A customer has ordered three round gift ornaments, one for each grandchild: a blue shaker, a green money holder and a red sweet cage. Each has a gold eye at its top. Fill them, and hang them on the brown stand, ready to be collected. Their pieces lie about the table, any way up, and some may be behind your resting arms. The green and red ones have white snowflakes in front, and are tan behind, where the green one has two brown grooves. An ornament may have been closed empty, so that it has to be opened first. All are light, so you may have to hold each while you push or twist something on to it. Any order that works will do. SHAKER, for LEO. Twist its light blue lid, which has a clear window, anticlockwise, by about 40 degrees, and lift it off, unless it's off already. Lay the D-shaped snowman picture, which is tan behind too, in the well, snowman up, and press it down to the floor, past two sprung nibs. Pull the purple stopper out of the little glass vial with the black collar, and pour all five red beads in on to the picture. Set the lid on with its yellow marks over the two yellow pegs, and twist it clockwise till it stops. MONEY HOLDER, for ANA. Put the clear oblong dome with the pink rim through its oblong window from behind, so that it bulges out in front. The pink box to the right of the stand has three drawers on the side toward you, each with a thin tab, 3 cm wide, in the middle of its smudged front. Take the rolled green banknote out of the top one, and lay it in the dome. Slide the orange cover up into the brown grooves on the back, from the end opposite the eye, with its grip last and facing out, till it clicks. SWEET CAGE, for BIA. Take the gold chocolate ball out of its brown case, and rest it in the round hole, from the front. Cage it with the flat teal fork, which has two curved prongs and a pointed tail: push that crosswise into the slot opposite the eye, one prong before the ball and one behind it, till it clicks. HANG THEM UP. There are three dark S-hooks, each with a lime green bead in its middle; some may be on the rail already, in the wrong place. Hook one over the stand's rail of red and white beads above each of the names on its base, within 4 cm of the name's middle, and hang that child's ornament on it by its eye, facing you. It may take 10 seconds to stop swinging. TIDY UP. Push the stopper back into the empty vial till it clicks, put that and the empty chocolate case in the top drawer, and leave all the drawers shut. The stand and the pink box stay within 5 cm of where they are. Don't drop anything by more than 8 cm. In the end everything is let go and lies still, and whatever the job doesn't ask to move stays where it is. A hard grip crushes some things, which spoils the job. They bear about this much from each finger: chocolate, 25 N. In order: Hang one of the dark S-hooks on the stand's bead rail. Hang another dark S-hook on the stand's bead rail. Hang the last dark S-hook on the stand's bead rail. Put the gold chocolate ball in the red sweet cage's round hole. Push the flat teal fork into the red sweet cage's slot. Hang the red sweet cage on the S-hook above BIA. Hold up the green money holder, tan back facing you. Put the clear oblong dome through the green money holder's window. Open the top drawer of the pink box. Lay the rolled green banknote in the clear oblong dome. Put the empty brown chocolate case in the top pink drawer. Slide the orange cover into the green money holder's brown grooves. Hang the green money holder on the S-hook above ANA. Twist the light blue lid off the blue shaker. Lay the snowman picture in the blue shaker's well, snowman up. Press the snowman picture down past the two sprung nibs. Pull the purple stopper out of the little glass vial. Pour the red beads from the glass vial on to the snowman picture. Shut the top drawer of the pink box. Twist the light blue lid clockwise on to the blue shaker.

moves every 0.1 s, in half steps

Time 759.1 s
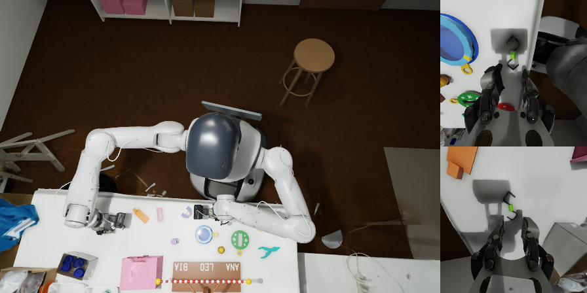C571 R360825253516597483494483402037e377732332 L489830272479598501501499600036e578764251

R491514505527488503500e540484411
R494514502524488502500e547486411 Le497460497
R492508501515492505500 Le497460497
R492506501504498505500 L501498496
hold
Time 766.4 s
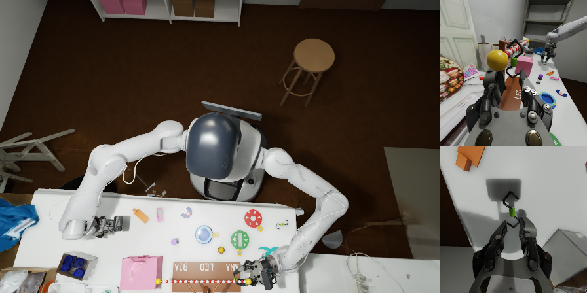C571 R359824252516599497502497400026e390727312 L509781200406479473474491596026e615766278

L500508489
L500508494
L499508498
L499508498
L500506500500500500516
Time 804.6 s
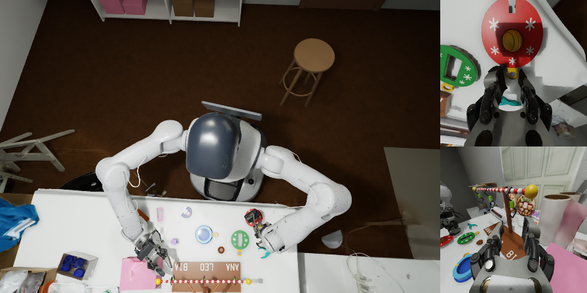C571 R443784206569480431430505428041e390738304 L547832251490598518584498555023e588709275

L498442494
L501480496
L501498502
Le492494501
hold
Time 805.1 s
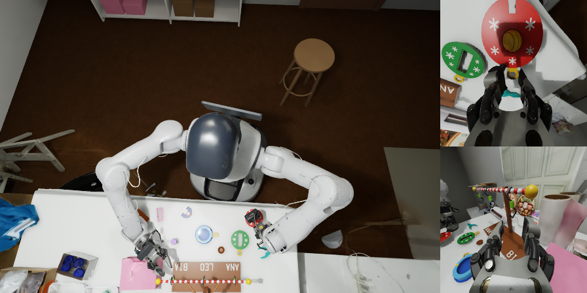C571 R443784206569480431430505428041e390738304 L546827250490598517584499554023e588705280

hold
hold
hold
L475500507500484500490
L450502516500468500490
L442502521500466500490
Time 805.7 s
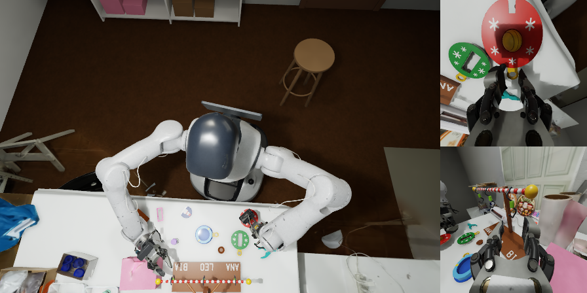C571 R443784206569480431430505428041e390738304 L540827252487598515574500568023e585703279

L442502521500468500490
L443500518500468500490
L443502518500466500490
L443502518499466498490
L444502522501468497490
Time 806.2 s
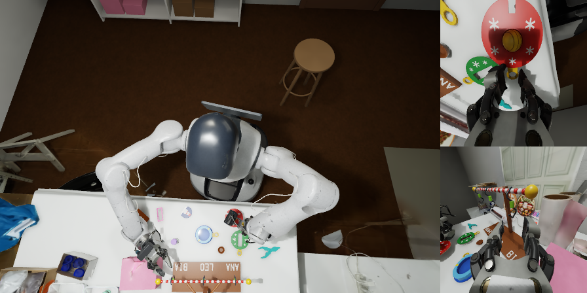C571 R443784206569480431430505428041e390738304 L524827256482598510547500588023e573699278

L444502520502468499490
L445502520500466500490
L457528516499474498490
L473548514501486497490e474530456
L487538511502492499490e493528462
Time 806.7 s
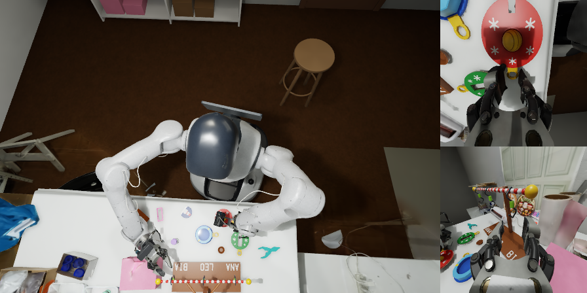C571 R443784206569480431430505428041e390738304 L514833259480598505525500597023e562700274

L492524507
L499522503
L501518502
L500510500
L499504498499500498514
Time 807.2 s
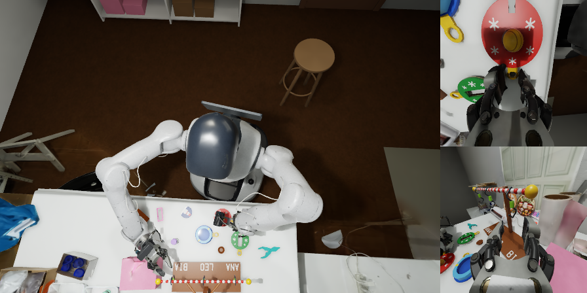C571 R443784206569480431430505428041e390738304 L513837260480598505524500597024e561703271

L499502498499500498512
L499502498500500500509
hold
hold
hold
L504470499
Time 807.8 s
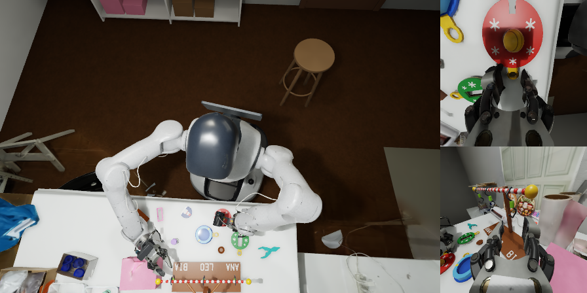C571 R443784206569480431430505428041e390738304 L513836260480598506524499597034e561703271

L506440498
L502456493
L501486496e519498506
Le513504495
hold
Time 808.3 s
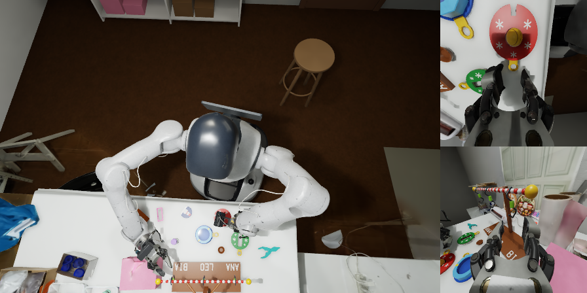C571 R443784206569480431430505428041e390738304 L514829259480598505524500597034e566700276

hold
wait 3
R522494520497490503493 L524500483499494498500
R546486539495482508493 L549500465501486496500
R554480544493478509500 L560498455501482496500
R539484531494484506500 L543498467499488498500
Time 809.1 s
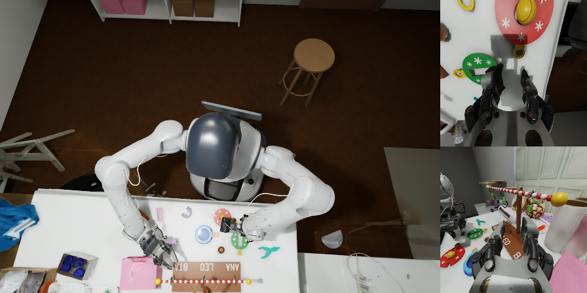C571 R451781213578481440439499421035e391735305 L523830254482598504516499599034e571700276

R539486531496486506500 L543498467499488496500e537508504
R549484542495482508500e496488512 L552498462499484496500e544510503
R557482545495478508500e496486512 L558498456499482498500
R535482528495486504500 L542498470499488498500
R536484529496486506500 L543498467499486496500
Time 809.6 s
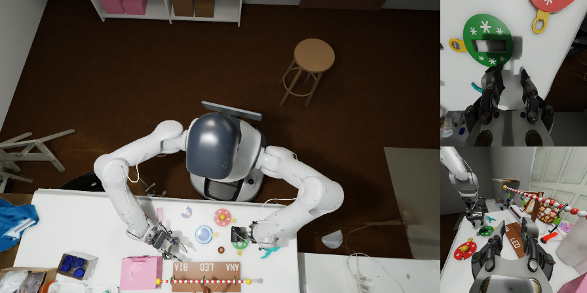C571 R462778223587484453452492413035e391732306 L535830246484599502505499600034e579702278

R547486543493480509500 L554498461499484496500
R554482549493478509500 L562498454499482496500
R537486531496486506500 L542498468499488496500e529512502
R535488532494484506500 L543500467499488496500e528512501
R541492543493480509500 L550498463499484498500
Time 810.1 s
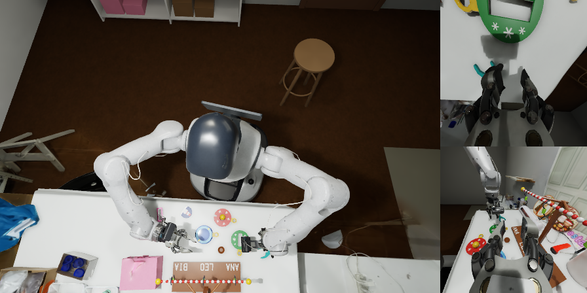C571 R472776233594489469467484407035e393728307 L548830237488599500492499600034e584704278

R545488550492478507500e502490506 L563498456501482496500
R532490535493484505500e498496505 L542498470499488498500
R527490533493486505500 L543500467499486496500
R532492542492482507500 L555500463501484496500
R537492548492478507500 L563500456499482496500e526518497
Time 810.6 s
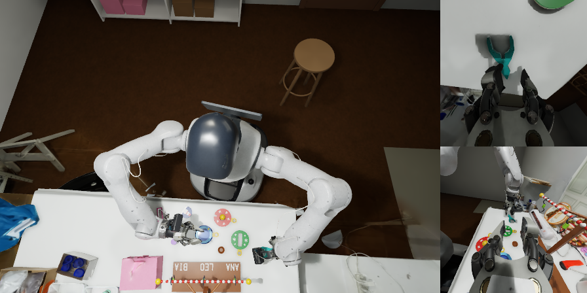C571 R481774244599493486484476404035e394726307 L561829228491600498479500598034e587705278

R527494535493484505500 L545500471499486498500e525516499
R528496541491482505500 L517500488
R535496555488476509500e501496502
R533496550490480508500e499498503
R529496551488478507500
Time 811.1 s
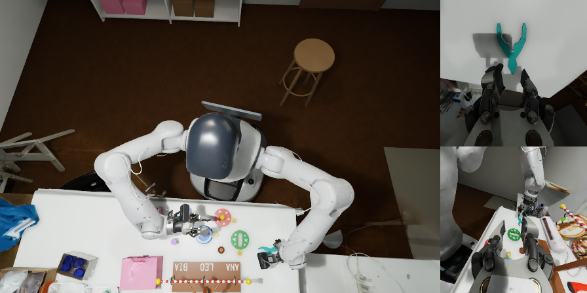C571 R489774256600499504504468405035e396724307 L565829225492600498475500597034e590707278

R531502561484472508500
R524500544489480504500
R521504546488478507500
R522510560482470509500
R523510564479466507500e504506492
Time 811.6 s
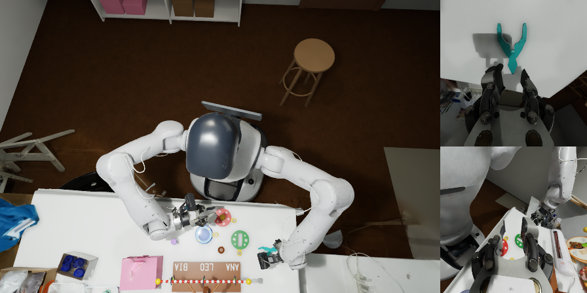C571 R494776271596509528529456415035e399722306 L565829225492600498475500597034e590707278

R521514563479466507500e499510492
R514516557481470505500
R512518557481468505500
R510522558479468507500
R509522554479468507500
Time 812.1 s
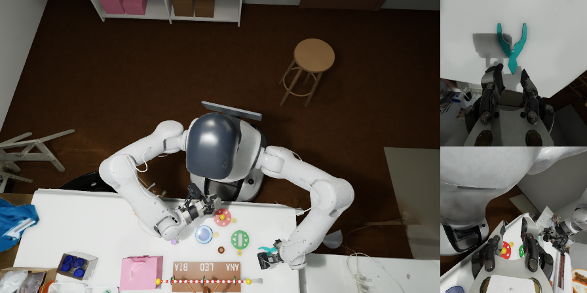C571 R497782286583522551554444437035e402722303 L565829225492600498475500597034e590707278

R507522549479468506500e512504487
R506522545477468506500e512506485
R505522538478468504500
R504524535478468504500
R503526526476468504500
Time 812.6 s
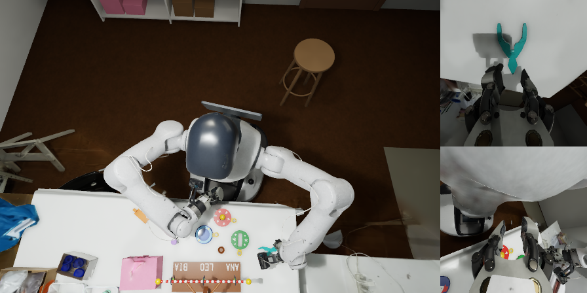C571 R497788296564539566571437468035e407722300 L565829225492600498475500597034e590707278

R501526521476468504500
R499526515476470504500e525498487
R498528513476470504500e524498489
R499526509475470502500
R498528507475470502500
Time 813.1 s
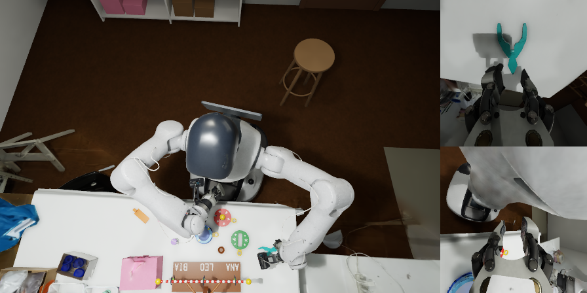C571 R496796300543557570577436504035e414720297 L565829225492600498475500597034e590707278

R499528503475470501500
R497528499473470501500
R501530491474470503500
R504530488474470503500
R508530482473472501500
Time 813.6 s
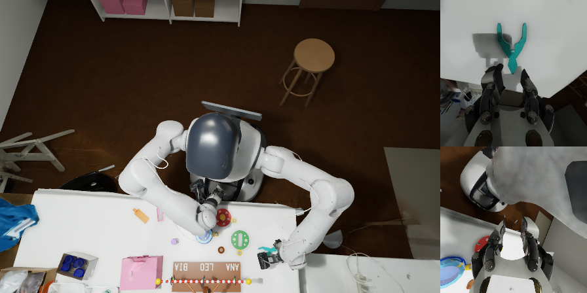C571 R496804298524574563572443539035e423718295 L565829225492600498475500597034e590707278

R508530476473472501500
R512532468472472499500
R515532465472472499500
R518532462470472500500e554486502
R521532458470472500500e556488503
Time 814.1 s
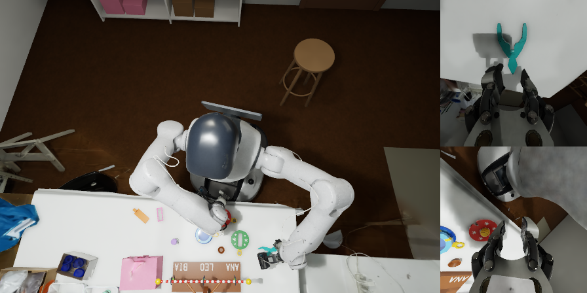C571 R499813288510588546557457570035e434716294 L565829225492600498475500597034e590707278

R520534455471474502500
R525534453471476502500
R530534449470476500500
R536532447470476500500
R525520468483486500500
